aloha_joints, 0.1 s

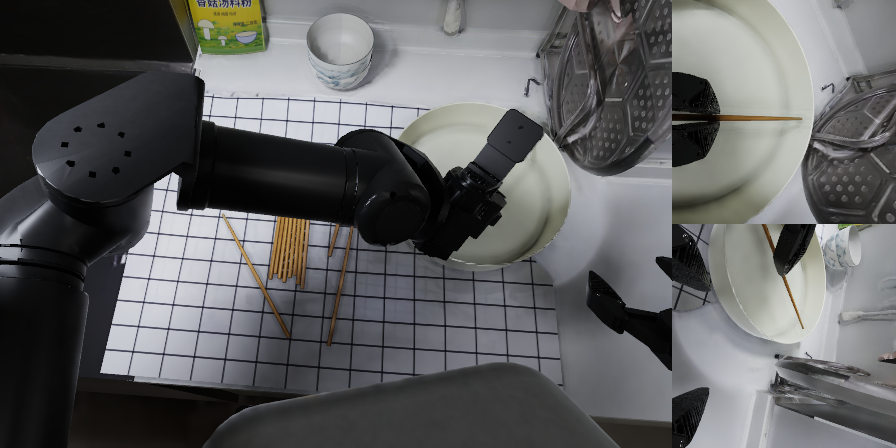R joints 18 -8 -29 -154 18 70 60, 379 -343 128, 79 21 -57, 27 -96 2, 92. L joints 86 172 69 -91 122 14 44, 499 -178 88, 54 -41 -74, -62 -79 -1, 6. Camera 147 28 771, 37 3 -93, 8 -100 0
[1.499, 3.003, 1.200, -1.585, 2.137, 0.242, 0.772, 0.06, 0.315, -0.140, -0.503, -2.680, 0.315, 1.224, 1.055, 1.00]

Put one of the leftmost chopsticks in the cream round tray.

[1.573, 3.002, 1.197, -1.556, 2.079, 0.232, 0.762, 0.00, 0.315, -0.140, -0.503, -2.680, 0.315, 1.224, 1.055, 1.00]
